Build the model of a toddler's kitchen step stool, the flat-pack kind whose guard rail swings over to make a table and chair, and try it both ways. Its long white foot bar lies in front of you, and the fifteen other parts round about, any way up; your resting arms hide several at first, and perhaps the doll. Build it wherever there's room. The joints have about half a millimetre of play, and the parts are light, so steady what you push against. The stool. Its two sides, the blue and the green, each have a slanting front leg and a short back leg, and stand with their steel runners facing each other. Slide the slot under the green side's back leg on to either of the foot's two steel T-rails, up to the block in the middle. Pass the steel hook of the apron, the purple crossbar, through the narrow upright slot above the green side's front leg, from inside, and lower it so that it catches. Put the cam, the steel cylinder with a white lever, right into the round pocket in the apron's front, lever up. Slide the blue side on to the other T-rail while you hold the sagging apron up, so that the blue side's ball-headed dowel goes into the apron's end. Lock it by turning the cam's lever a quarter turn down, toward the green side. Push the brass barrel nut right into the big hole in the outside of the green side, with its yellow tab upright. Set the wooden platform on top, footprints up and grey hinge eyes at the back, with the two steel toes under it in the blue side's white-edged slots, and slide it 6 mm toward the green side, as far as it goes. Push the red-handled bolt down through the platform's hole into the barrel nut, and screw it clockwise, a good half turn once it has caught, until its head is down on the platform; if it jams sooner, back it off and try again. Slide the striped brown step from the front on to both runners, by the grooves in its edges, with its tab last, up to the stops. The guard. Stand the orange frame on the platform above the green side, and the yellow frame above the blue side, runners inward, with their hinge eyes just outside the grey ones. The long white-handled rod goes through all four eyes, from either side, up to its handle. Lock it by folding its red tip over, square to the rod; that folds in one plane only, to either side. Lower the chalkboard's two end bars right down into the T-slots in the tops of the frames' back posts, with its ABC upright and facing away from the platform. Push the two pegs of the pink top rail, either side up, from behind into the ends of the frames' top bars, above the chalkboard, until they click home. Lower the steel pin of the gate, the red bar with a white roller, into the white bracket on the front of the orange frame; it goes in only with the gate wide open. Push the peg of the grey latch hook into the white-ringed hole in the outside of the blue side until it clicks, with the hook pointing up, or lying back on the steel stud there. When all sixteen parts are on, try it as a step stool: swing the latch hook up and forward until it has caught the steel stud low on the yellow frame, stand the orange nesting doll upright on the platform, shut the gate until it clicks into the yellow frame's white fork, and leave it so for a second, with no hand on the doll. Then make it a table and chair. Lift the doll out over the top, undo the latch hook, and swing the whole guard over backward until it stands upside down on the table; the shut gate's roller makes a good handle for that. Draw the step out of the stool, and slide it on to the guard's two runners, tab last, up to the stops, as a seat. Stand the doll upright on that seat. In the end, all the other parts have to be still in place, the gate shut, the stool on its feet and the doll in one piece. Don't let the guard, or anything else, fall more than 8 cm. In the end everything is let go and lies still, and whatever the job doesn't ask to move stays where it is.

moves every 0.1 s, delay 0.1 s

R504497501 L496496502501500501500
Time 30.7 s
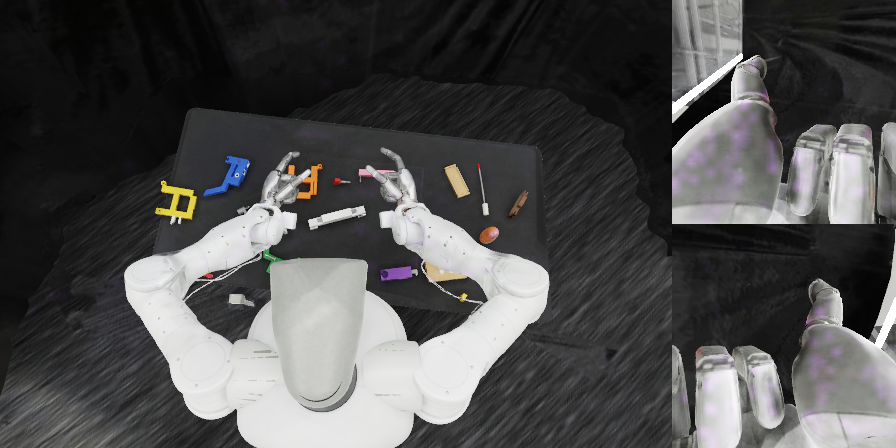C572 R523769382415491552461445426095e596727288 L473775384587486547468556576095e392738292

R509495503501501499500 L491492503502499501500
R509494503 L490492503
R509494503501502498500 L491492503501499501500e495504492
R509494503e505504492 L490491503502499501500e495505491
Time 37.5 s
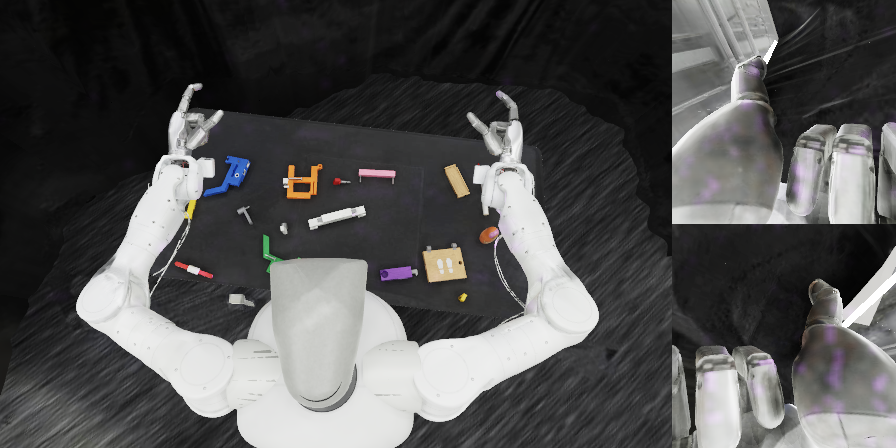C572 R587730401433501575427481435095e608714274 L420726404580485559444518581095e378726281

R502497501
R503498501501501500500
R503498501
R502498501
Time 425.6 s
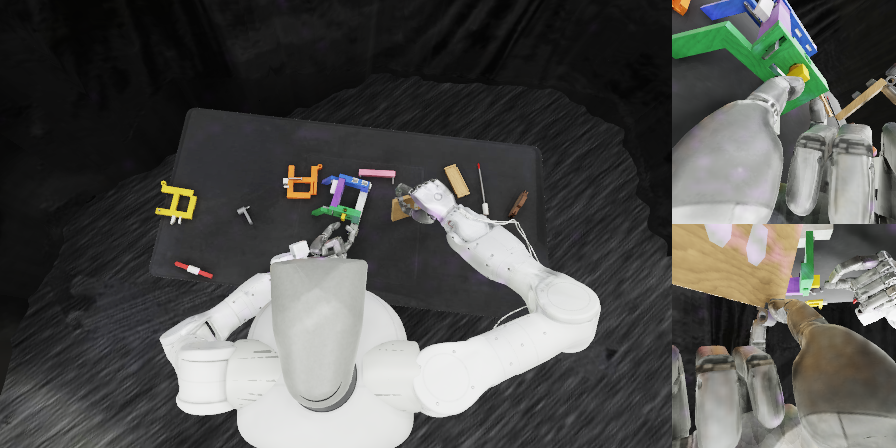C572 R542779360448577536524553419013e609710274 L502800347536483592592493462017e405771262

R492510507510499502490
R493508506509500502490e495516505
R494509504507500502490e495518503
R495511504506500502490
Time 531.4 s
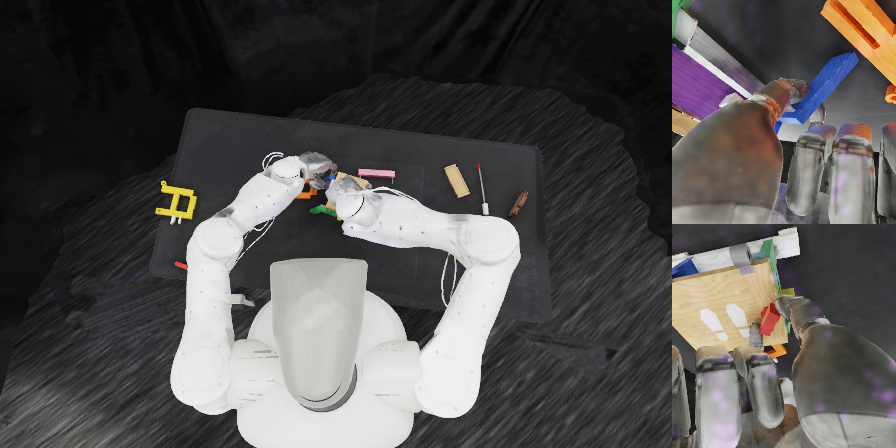C572 R502790359519598505529499404027e576710307 L492812389533594493525498597009e428730313

hold
hold
hold
hold
R500500501
R500501501
R500502500
R500502500
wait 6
R500501500500500499514
R500501500500500499509
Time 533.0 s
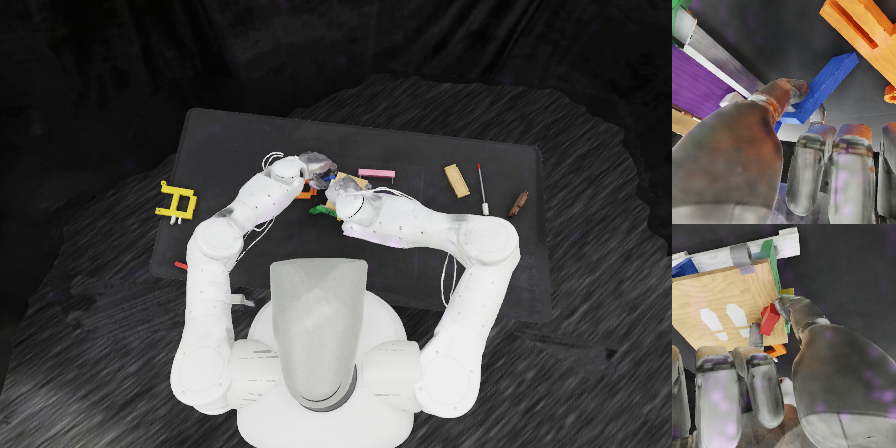C572 R501791359519598505529499404027e576710307 L492812390533594494525498597009e428730313

R500500500500500500508
hold
hold
hold
R503499500500500500519
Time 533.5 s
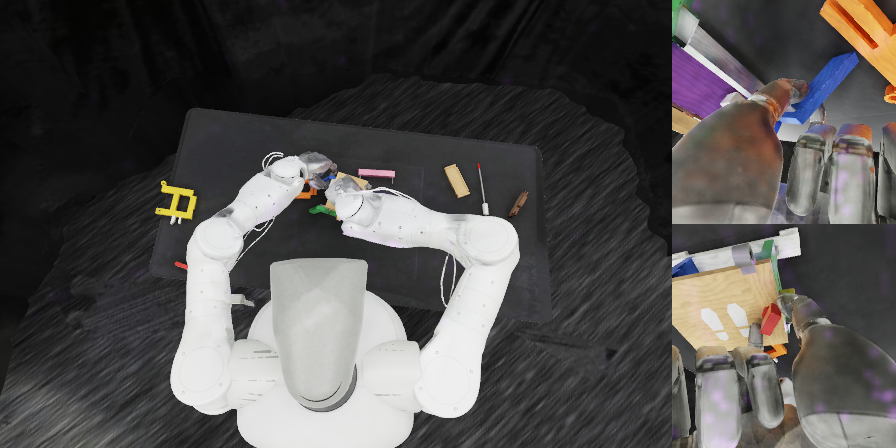C572 R501791359519598505529499404030e576710307 L492812390533594494525498597009e428730313

R505497500500500500519
R504498500500500500510
hold
hold
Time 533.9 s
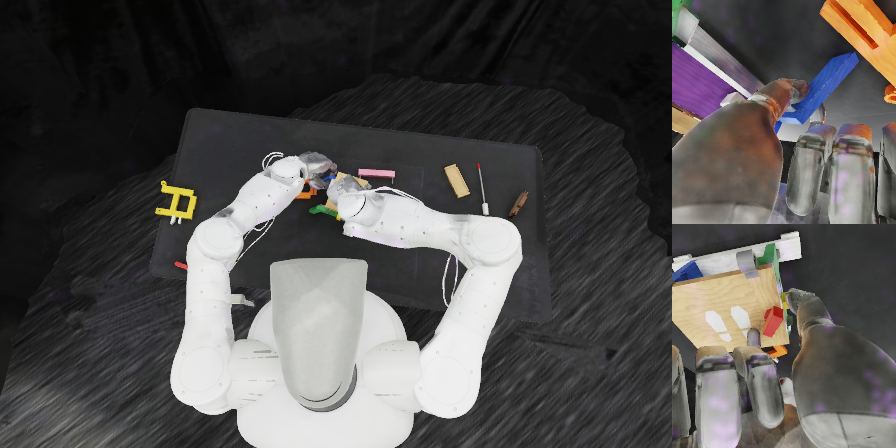C572 R503790359519598505529499404047e577710307 L492812390533594494525498597009e428730313

hold
L500500500500500500514
L500500500500500500509
L500500500500500500505
hold
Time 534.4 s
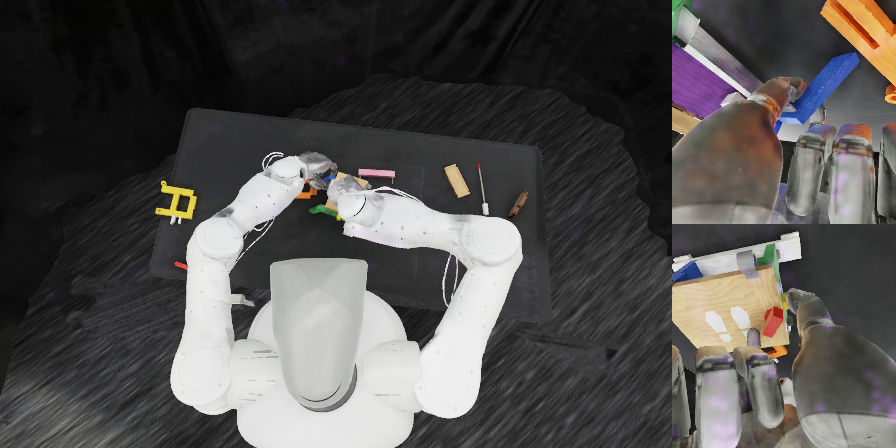C572 R503790358519598505529499404047e577710307 L492812390533594493525498597015e428730313

hold
hold
L498499500500500500519
L497499500500500500519
L496499500500500500510
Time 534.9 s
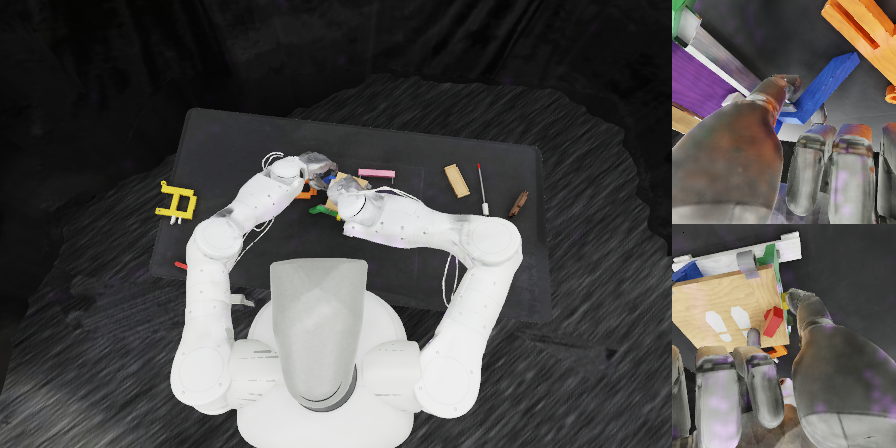C572 R503790358519598505529499404047e577710307 L492812389533594493525498597027e427730313

L496498500
L497499500
hold
hold
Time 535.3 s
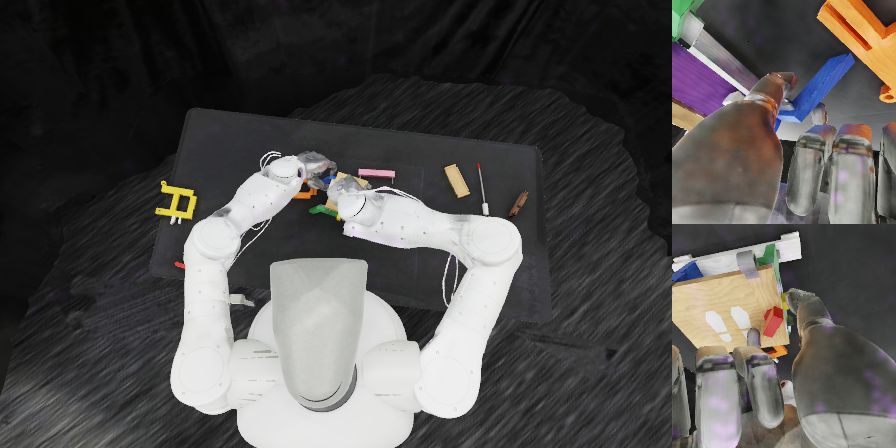C572 R503790358519598505529499404047e577710307 L491811390533594493525498597031e426729313

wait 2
R499496500 L499497500
R499492500 L498495501
R499488500 L496492502
R499487500 L496490501
R498486500 L496489501
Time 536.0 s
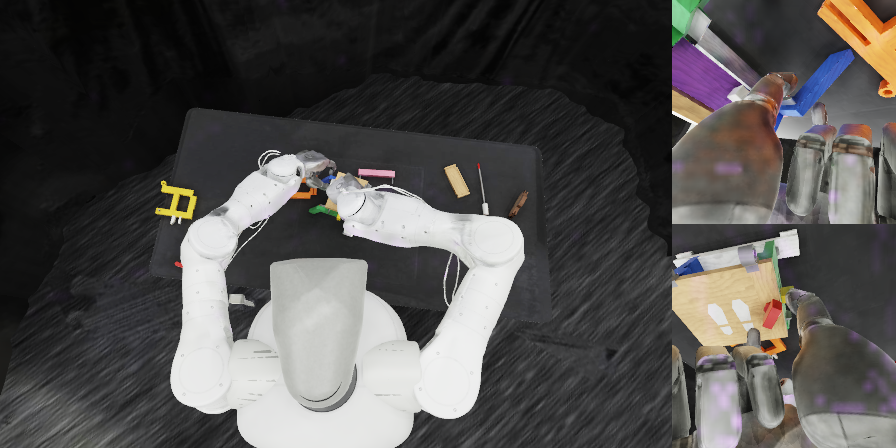C572 R502786358518598505529499404047e577708307 L490809390533594493526498597031e425728313

R499490500 L497493501
R497491499498502502500 L497492501
R494490498497503504500 L496489501
R494490498497502504500 L496489502
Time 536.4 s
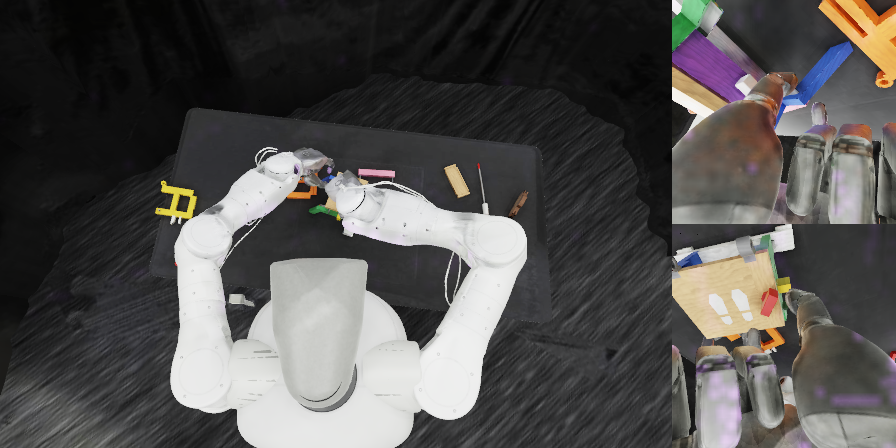C572 R501782358516599503528498404047e578707307 L489805390533594493526498597031e422725313

R492494497495503506500e499494501 L497492501
R488496496494505509500e498495501 L498495500
R488497497494504508500 L498496501
R489497497494504509500 L499498501
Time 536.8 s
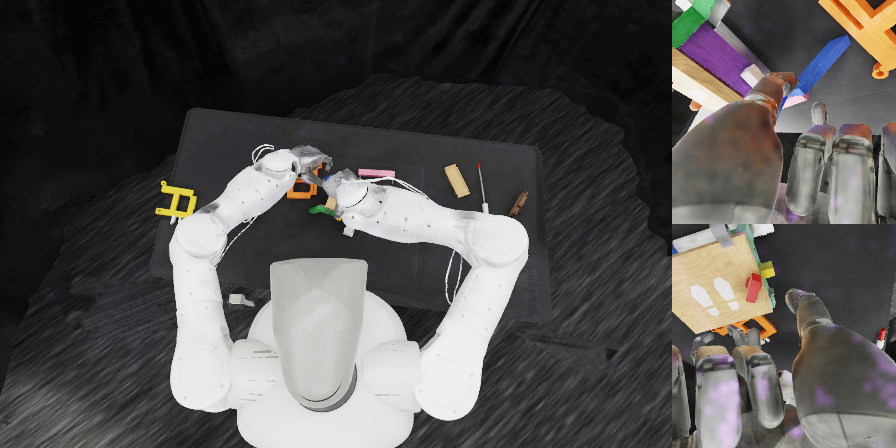C572 R497779357506600495523494403047e578705307 L488802390533594493526498597031e420723313

R488496496493505510500 L500499500
R490496497494505509500
R489496498494505509500e499495501
R488495498492506510500e498493501
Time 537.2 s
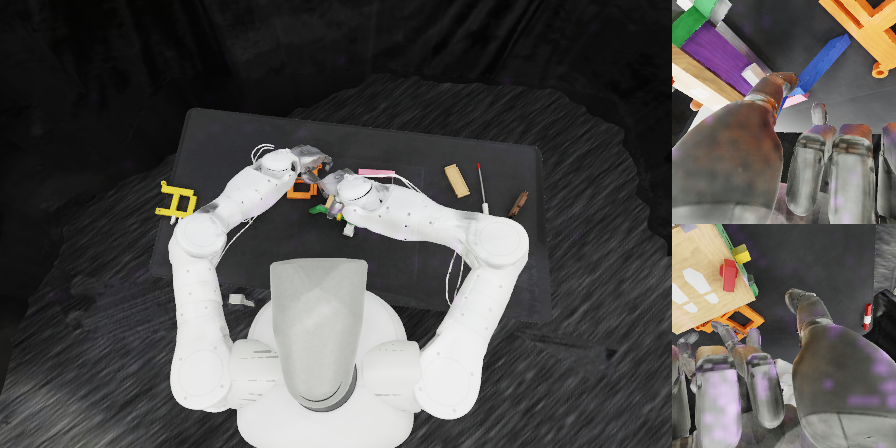C572 R492778356491599486518488402047e578707306 L488802390533594493526498597031e420723313

R490494499494505509500
R490494500494505509500
R490493500493506510500
R491493500494505509500e499495500
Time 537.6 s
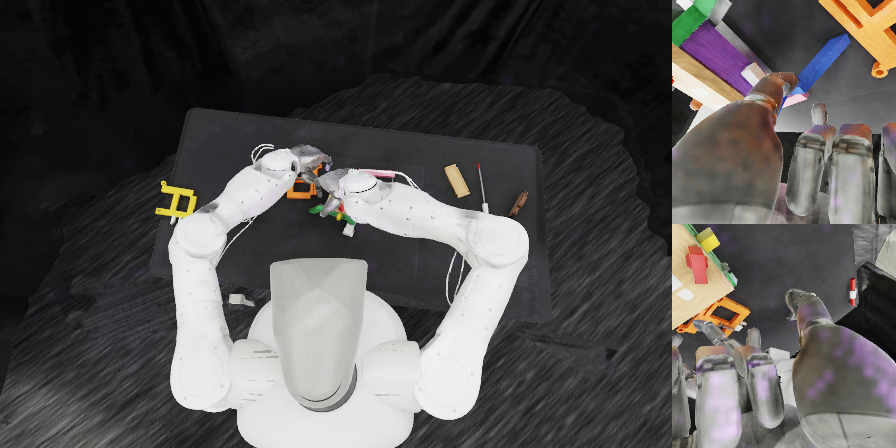C572 R487775355476595478512481403047e578706306 L488802390533594493526498597031e420723313

R492493501494505509500e499492501
R491491502493506510500
R492493501494505508500
R493492502494505508500
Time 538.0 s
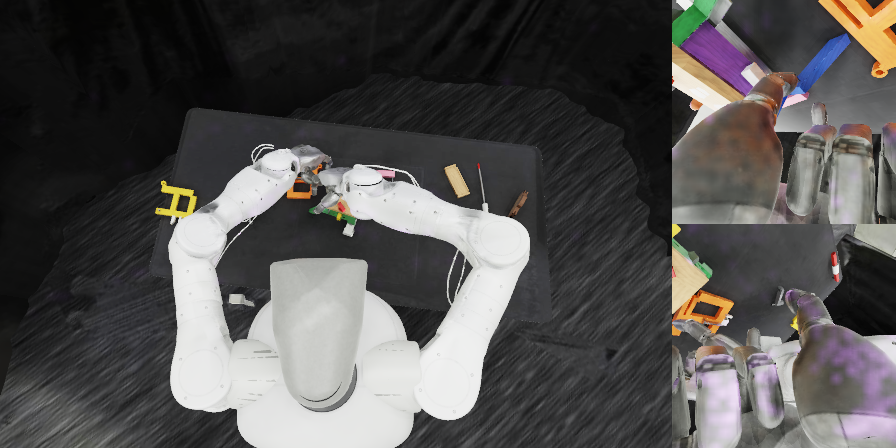C572 R484772356461588473507473404047e578706306 L488802390533594493525498597031e420723313

R493490503493506510500
R494491503495505509500e500494500
R495491504495505509500e500492500
R495489506493506510500
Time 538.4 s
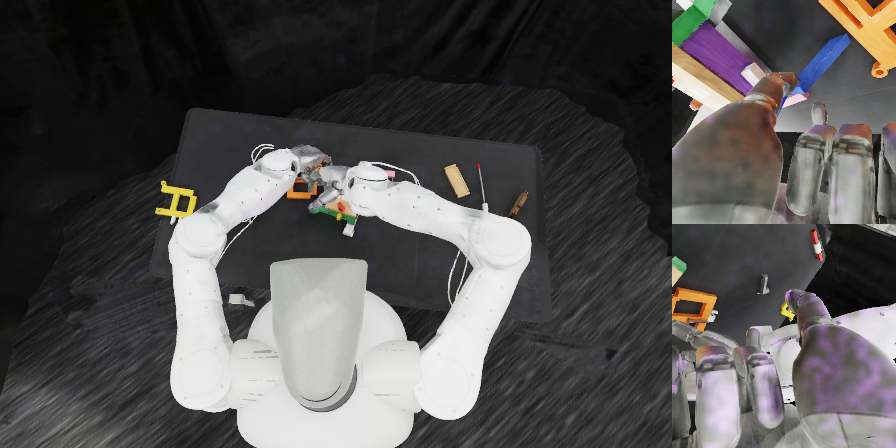C572 R481768357447579469504466406047e579706306 L488802390533594493525498597031e420723313

R496491505494506508500
R496491505494506508500
R497489506493507510500
R498490506494506509500e501497499
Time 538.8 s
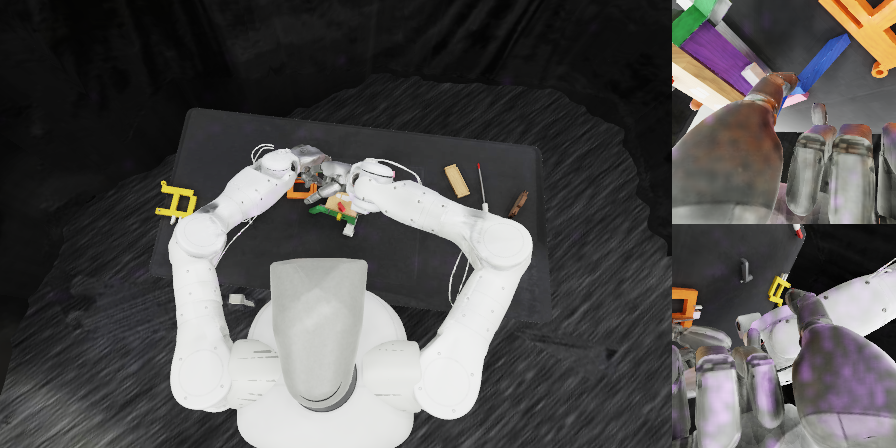C572 R479763359434568468501458409047e580707305 L488802390533594493525498597031e420723313

R499491507495506508500e501495500
R499489508494506509500
R499490508494506509500
R500491508494506508496
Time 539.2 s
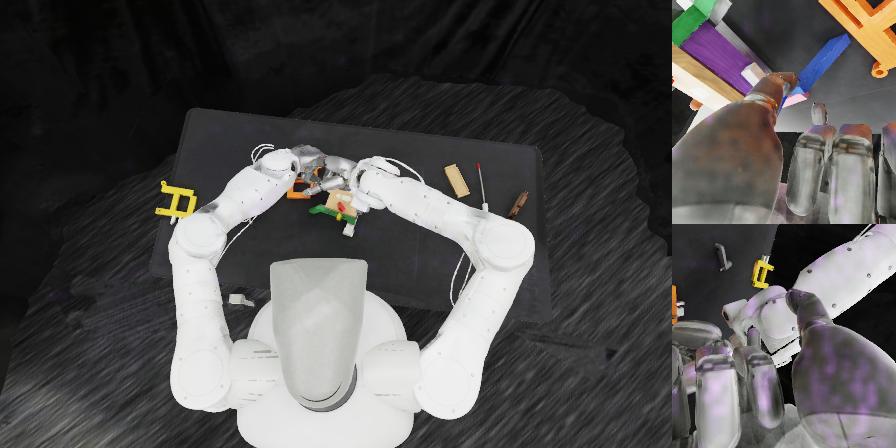C572 R478759362422555469499451413047e581707305 L488802390533594493525498597031e420723313

R502490509494506508500
R502490509494506509500
R503490509494506509500
R504491510494506508500
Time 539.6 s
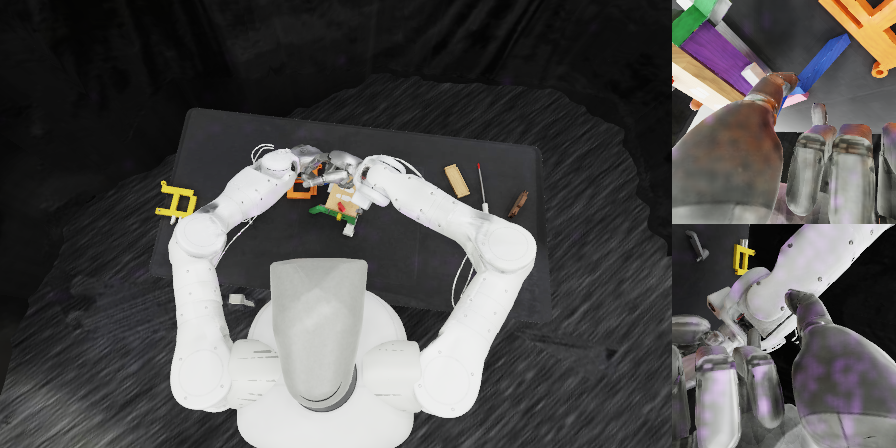C572 R479755366414542473499443418046e582710304 L488802390533594493525498597031e420723313

R504491510494507508500
R502494506497504505500
R503495506497504505500e501498499
R505493509495505507500
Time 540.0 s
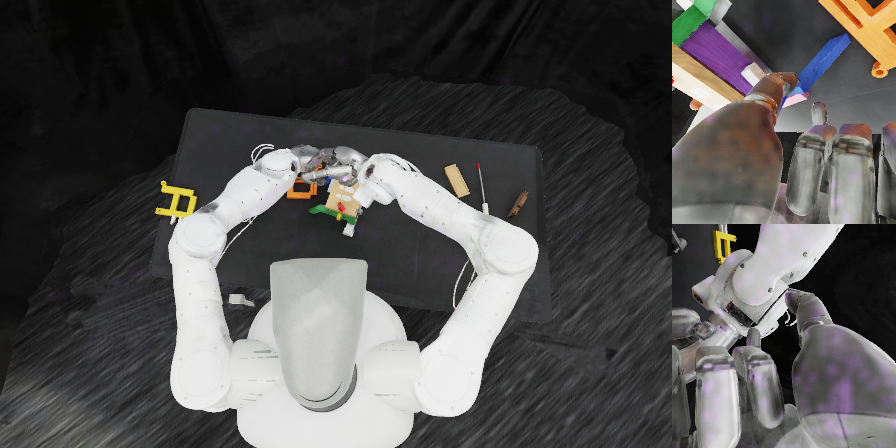C572 R481751369408531477498438422046e584711303 L488802390533594493525498597031e420723313

R506492511495506508500
R504494507496504506500
R505495507496504505500
R506494509495505506500
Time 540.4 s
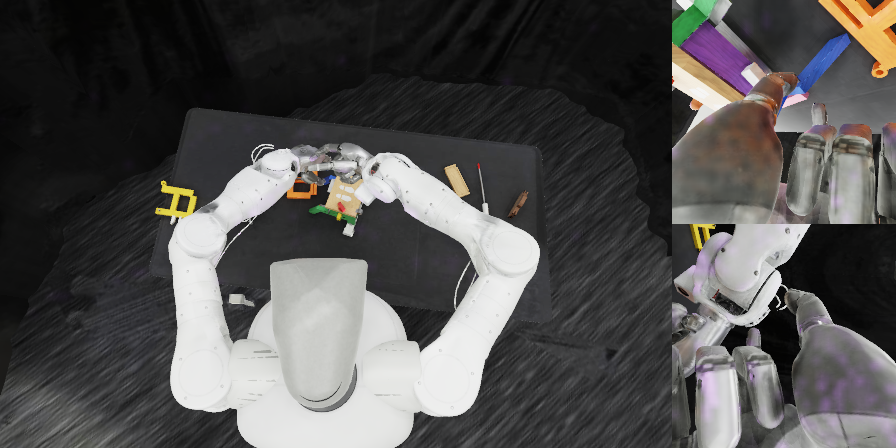C572 R483748373404521482499433426046e585712302 L488802390533594493525498597031e420723313

R507494510495506507500
R506495508496505506500
R507496508496505506500
R509495510495505507500
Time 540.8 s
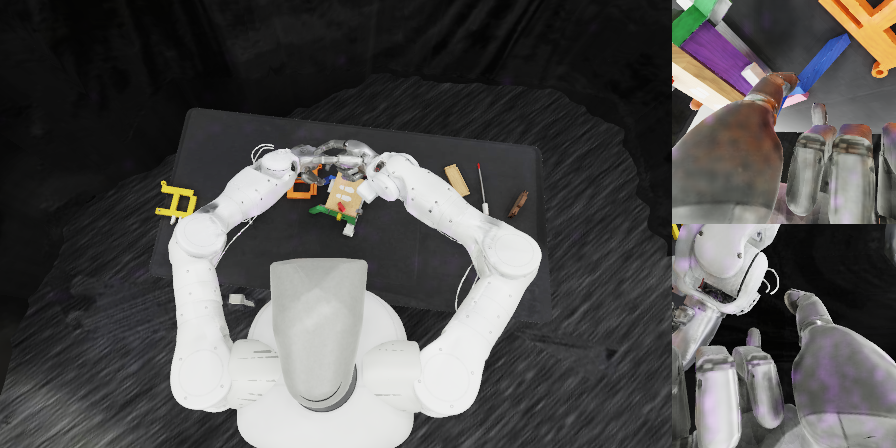C572 R485746377401511489500429430046e586714301 L488802390533594493525498597031e420723313

R509495510495505507500
R508495509495505506500
R509496509495505506500
R510497509496505506500
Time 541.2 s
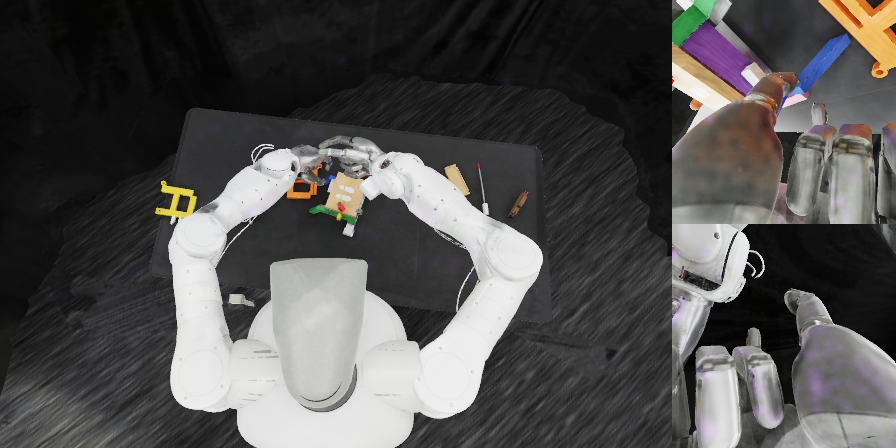C572 R489744381400500496502424435046e587716300 L488802390533594493525498597031e420723313

R510497509496505506500
R510496509495505506500
R506497506497503504500
R506499506497503503500
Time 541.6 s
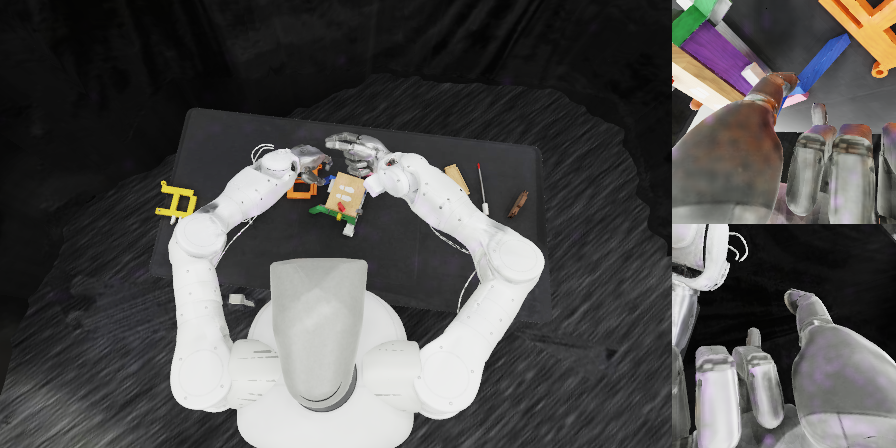C572 R493742384400492503505421439046e588717299 L488802390533594493525498597031e420723313

R509498507496504505500
R511498508496505506500
R511498509496505506500
R508498507497503504500
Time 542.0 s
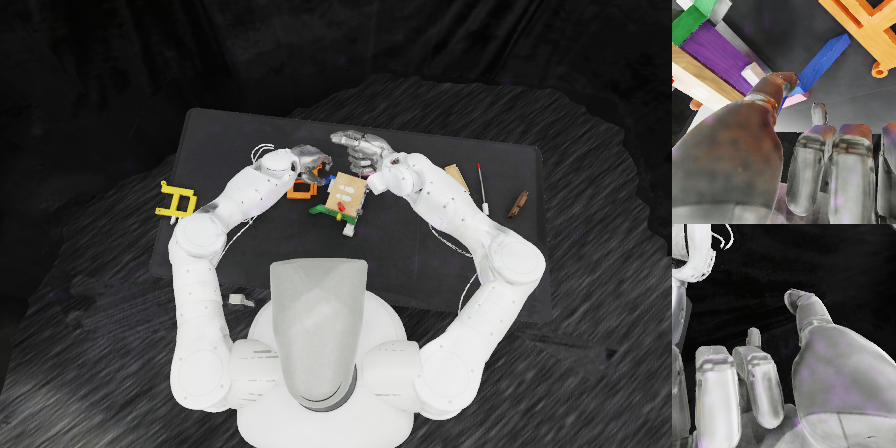C572 R497741387402485510507418443046e589719298 L488802390533594493525498597031e420723313

R508499506497503504495
R510499507496504505495
R512499508495505505500
R512499508496505505500
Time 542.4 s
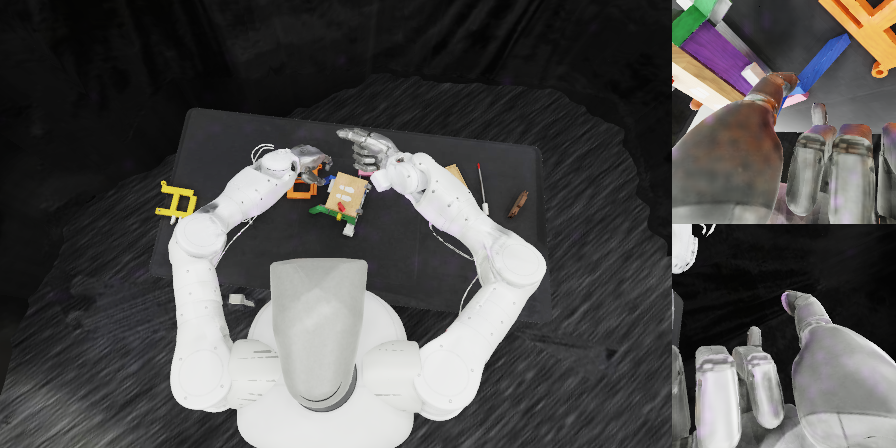C572 R501740390404479516510416447041e589720297 L488802390533594493525498597031e420723313

R510500506497504504500
R510500506496504505500
R511500507496504505500
R512500508496504505500
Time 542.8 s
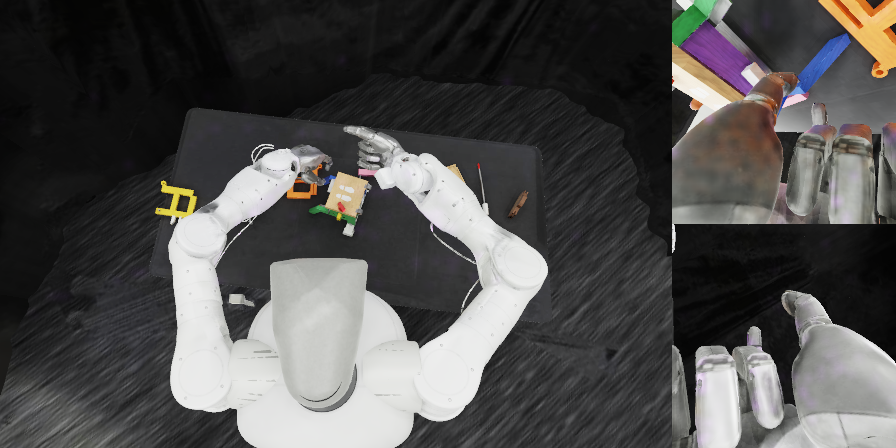C572 R506740393407473523512414451041e590721296 L488802390533594493525498597031e420723313

R513500508496504505500
R512500506496504505500
R511501505496504505500
R512501506496504505500
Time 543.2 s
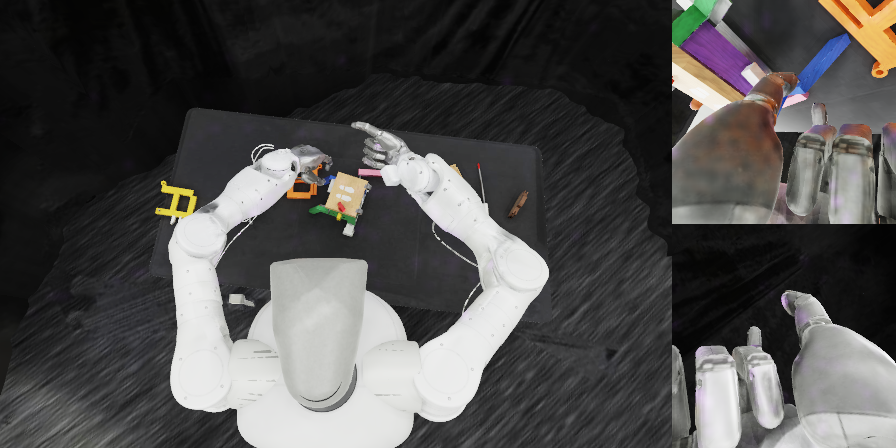C572 R511740395410468531516412454041e591722295 L488802390533594493525498597031e420723313

R513501507496504505500
R513502506496504505500
R512502506496504505500
R507501504498503503500
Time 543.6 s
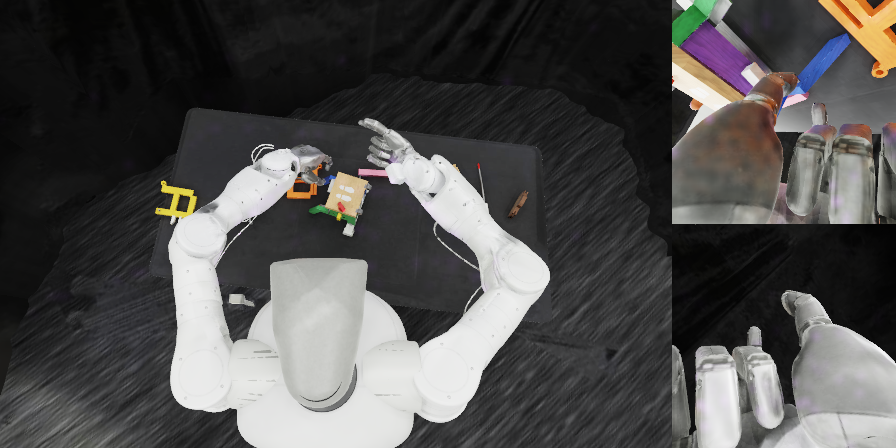C572 R516740398415463538520411458041e592723294 L488802390533594493525498597031e420723313

R508501503498503502500
R512502504497503504500
R513503506496504505500
R512503505496504505500
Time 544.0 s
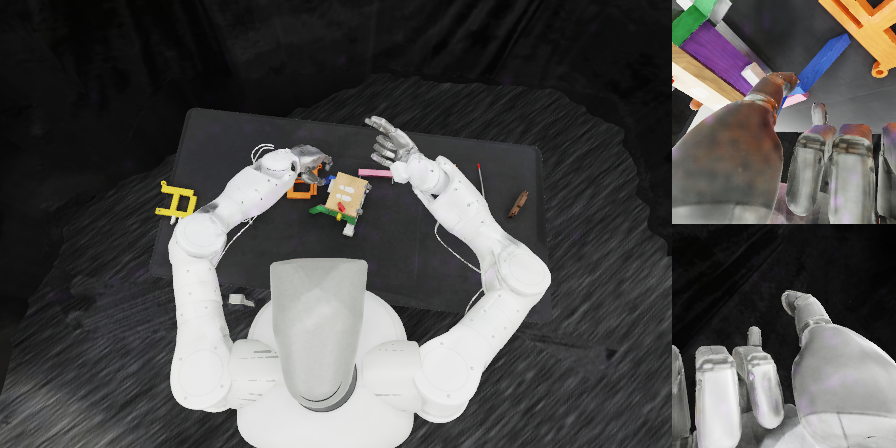C572 R520741400419460543523411460041e593724293 L488802390533594493525498597031e420723313

R513502505496504505500
R510501504498503503500
R509502503498503503500
R512503504497503504500
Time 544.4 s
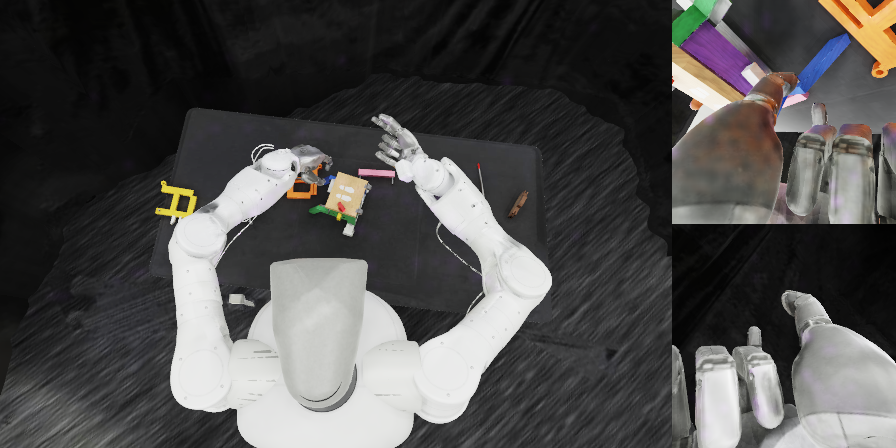C572 R525742401424457549526411463041e593725292 L488802390533594493525498597031e420723313

R513504505496503504500
R513503504496504505500
R513503504496504505500
R510503503497503503500
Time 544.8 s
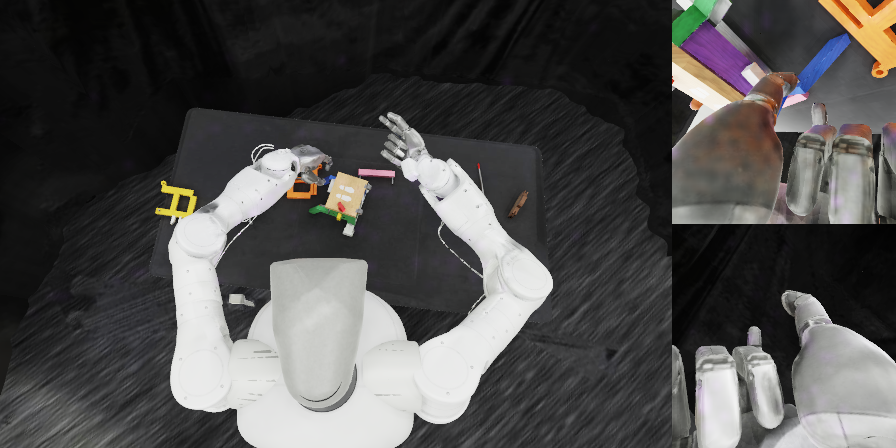C572 R530743403430455555530411466041e594726291 L488802390533594493525498597032e420723313

R510504503497503503500
R512504503497503505500
R514504503497504505500
R514504503497504504500
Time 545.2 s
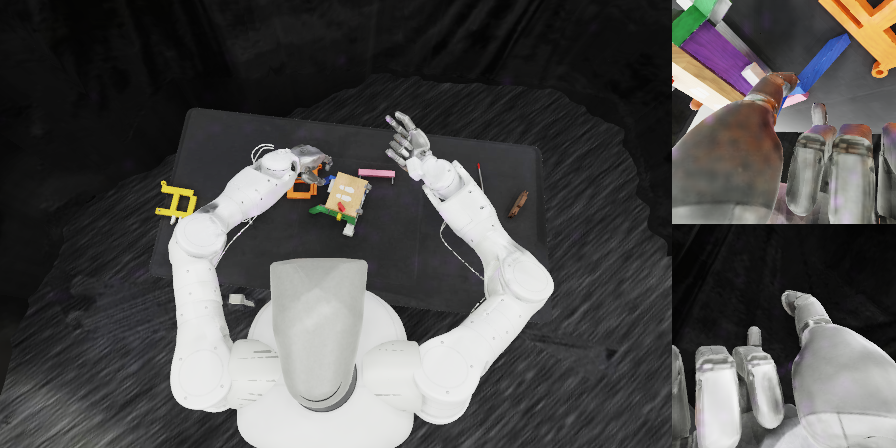C572 R535744404435453560534412468041e595727289 L488802390533594493525498597032e420723313

R513504503496503504500
R511504503497503504500
R511504502497503504496
R513504502497503504500
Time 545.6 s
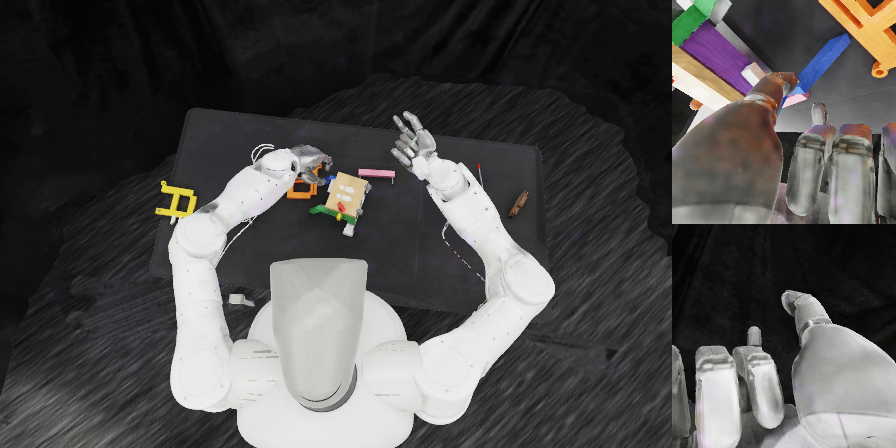C572 R540746405441453566538412470040e596727288 L488802390533594493525498597032e420723313

R514505502497503504500
R513505502496504505500
R513505502496504505500
R512504502497503504500
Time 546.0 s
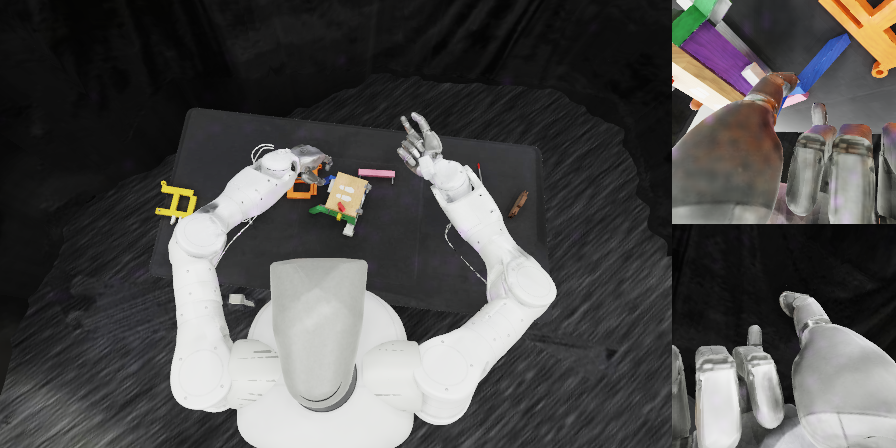C572 R546748406448452571542413472036e596728287 L488802390533594493525498597032e420723313

R512505502497503504500
R513506501497503504500
R513506501497503504500
R513505501497503505500
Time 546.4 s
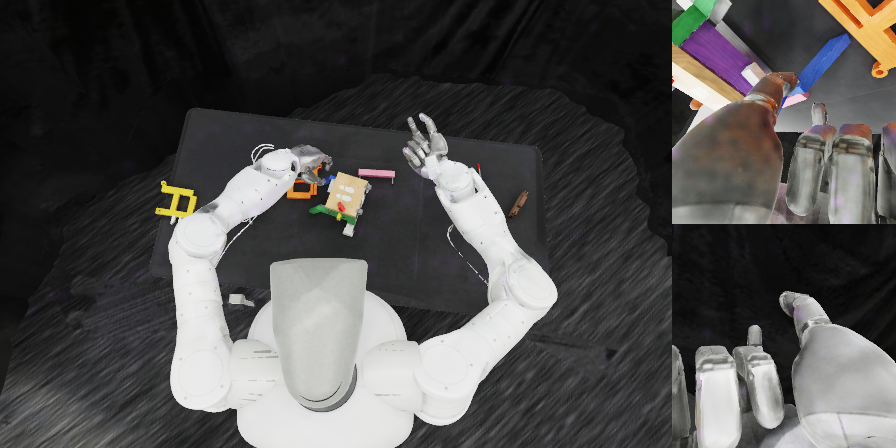C572 R551750407454452575546415474036e597729286 L488802390533594493525498597032e420723313

R513505501497503505500
R513506501497503504500
R513506500497503504500
R513506500496503504500
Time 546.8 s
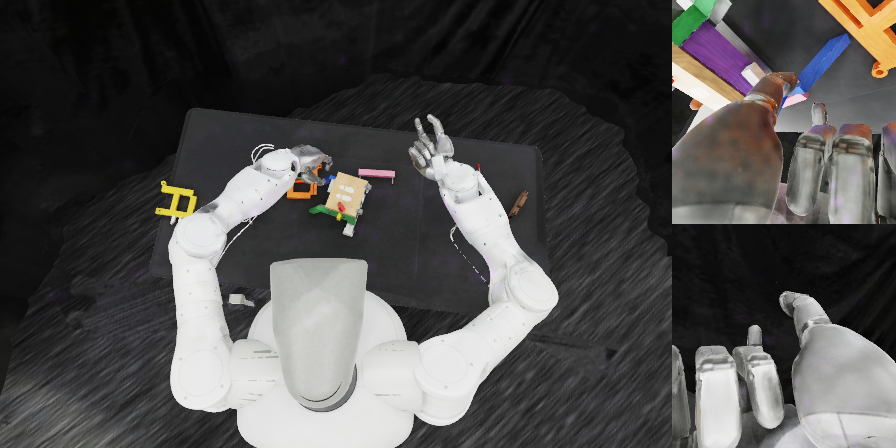C572 R557752407461453579550417475036e598730285 L488802390533594493525498597032e420723313

R513506500496503504500
R513506500497504505500
R513506500497504505500
R513506500497503504500
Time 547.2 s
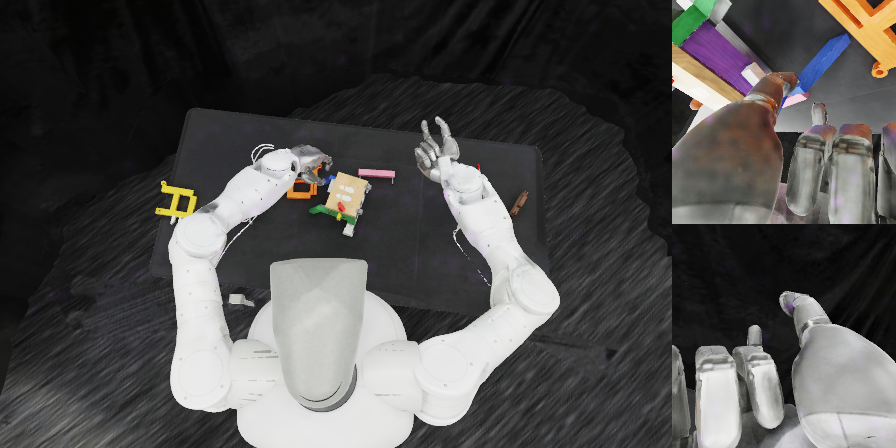C572 R562754407468454583554419476036e598730283 L488802390533594493525498597032e420723313

R508504500498502503500
R508504499498502503500
R511506499498503504500
R513507499497503504500
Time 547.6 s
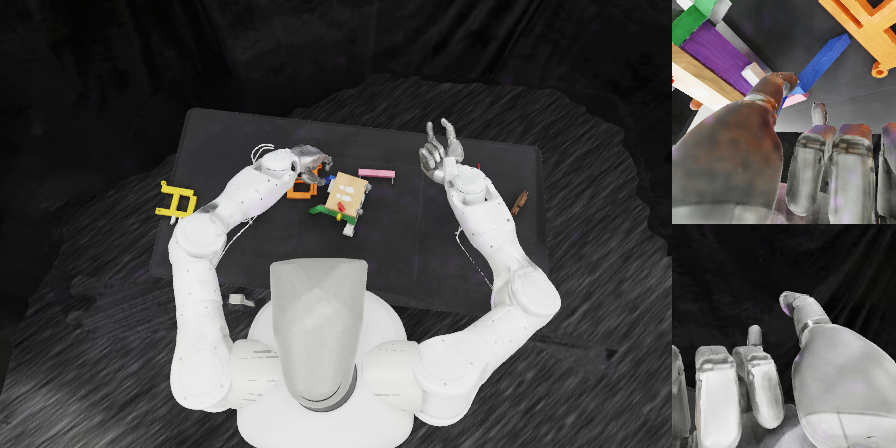C572 R567756407474455586557421477036e599730282 L488802390533594493525498597032e420723313

R512506499497503504500
R513506499497503504500
R513507499497503505500
R508505499498502503500
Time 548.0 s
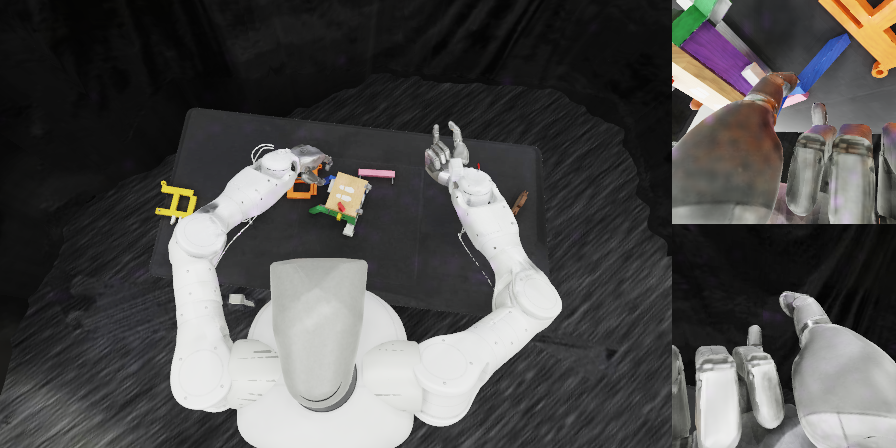C572 R572759406481458588561424477036e600731281 L488802390533594493525498597032e420723313

R508505498498502503500
R511506498498503504500
R513507498497503504500
R513506498497503505500
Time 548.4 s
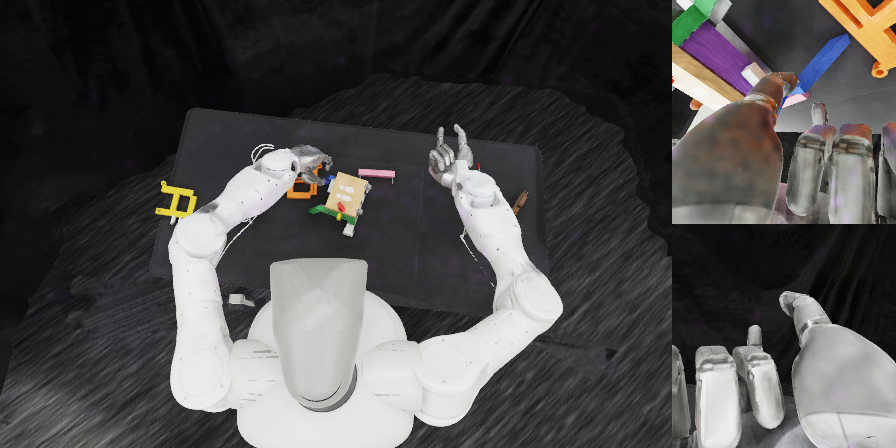C572 R576761405486460590564427477036e600731280 L488802390533594493525498597032e420723313

R512506498497503505500
R512507498497503504500
R509505498498502503500
R509505498499502503500
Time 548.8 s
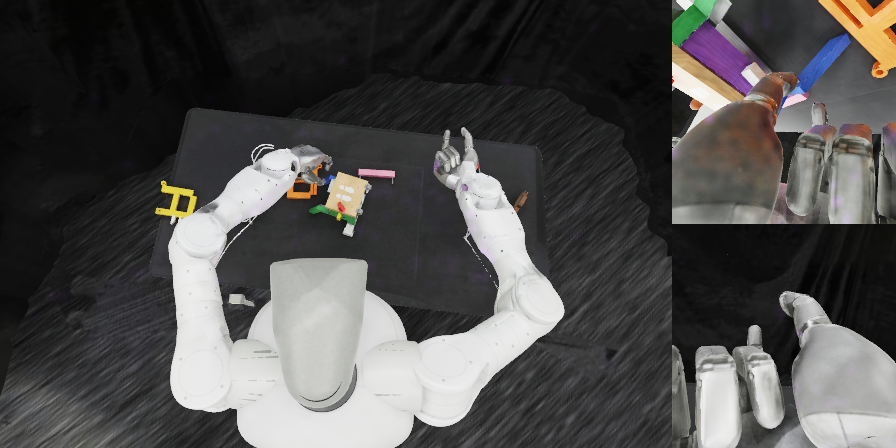C572 R581763404493462592567430477036e601732278 L488802390533594493525498597032e420723313

R511506497498502504500
R512507496497503505500
R512507497497503505500
R512507497498503504500
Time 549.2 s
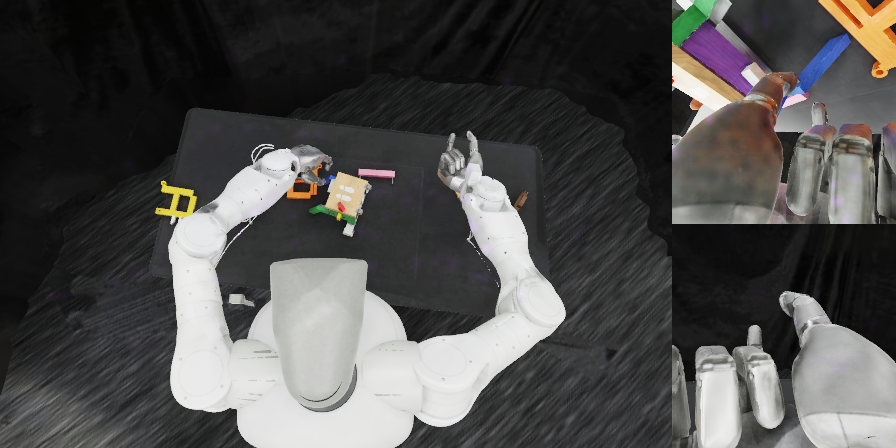C572 R586766403498465594571433476036e602732277 L488802390533594493525498597032e420723313

R512506497498503504500
R509505497498502504500
R509505497498502504500
R510506496498503504500
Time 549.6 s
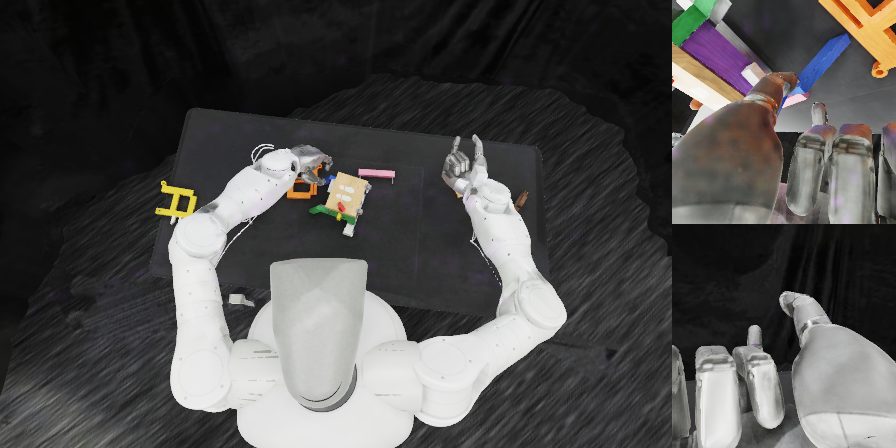C572 R590768402504468595573437476036e602732276 L488802390533594493525498597032e420723313

R511507496498503505500
R512507496497503505500
R512507496497502504500
R512507496498503504500
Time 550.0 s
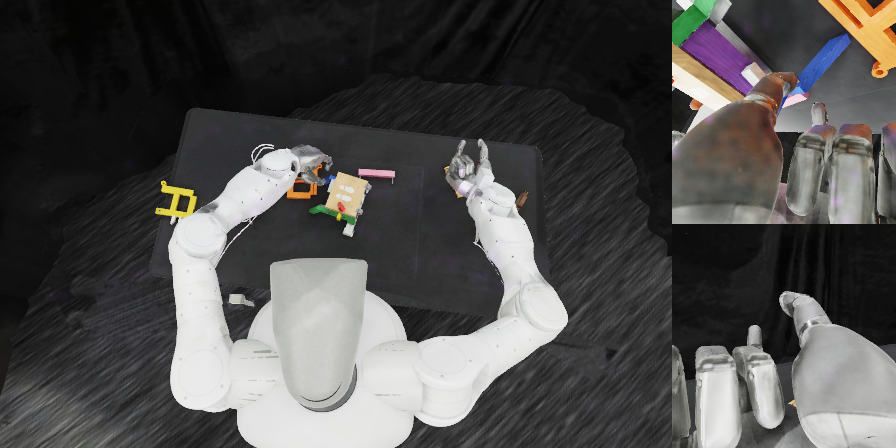C572 R595771400510472595576441475036e603733274 L488802390533594493525498597032e420723313

R509505496499502504500
R509505496498502504500
R511506495498503504500
R512507495498503504500
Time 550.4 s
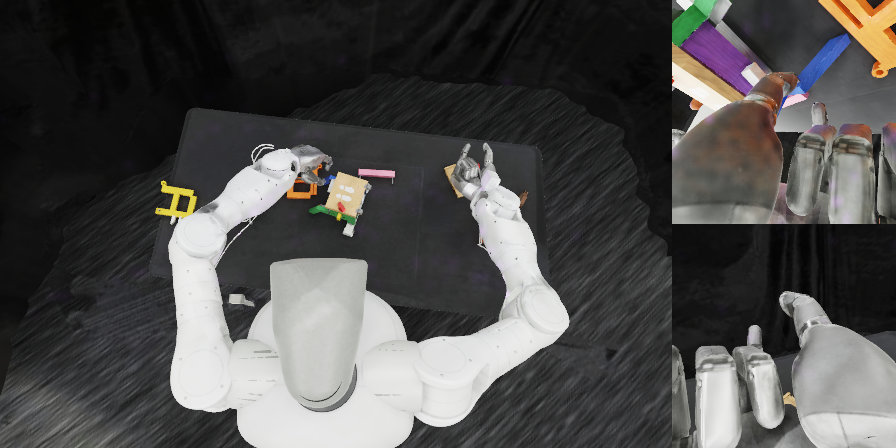C572 R599774398515475596579445473036e603733273 L488802390533594493525498597032e420723313

R512507495498503505500
R511507495498503505500
R511507494498503505500
R509505496498502504500
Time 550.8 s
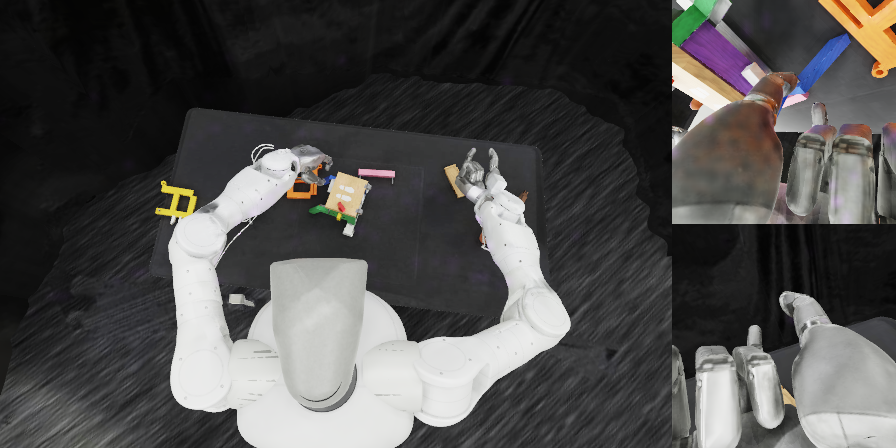C572 R604776396521479596581449471036e604733272 L488802390533594493525498597032e420723313

R509505496498502504500
R510505494499502504500
R511506493498503504500
R511506494498503505500
